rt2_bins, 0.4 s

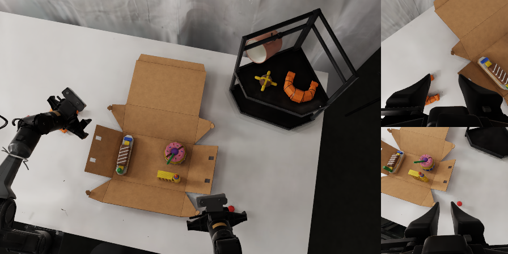R 207 -214 162, 46 18 -87, 37 -93 0, 26. L 414 262 121, 48 -19 -86, -57 -81 -13, 66. Camera 122 -165 1272, 27 6 -96, 21 -98 0

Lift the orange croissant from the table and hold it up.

0 128 128 128 128 128 128 185 124 164 124 127 126 156 86
